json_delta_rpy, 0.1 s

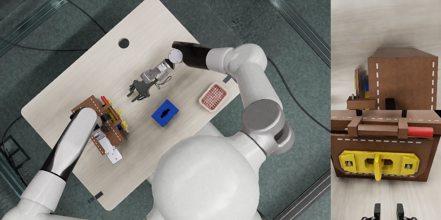R 380 -13 63, 5 96 -28, 100 -5 0, 23. L 367 144 180, 0 0 -100, 11 99 0, 16. Camera 182 -22 1421, 5 -4 -100, -67 -74 0

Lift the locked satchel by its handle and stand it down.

{"left": {"position": {"x": -0.6, "y": 0.5, "z": 5.7}, "grip": 0.00}}
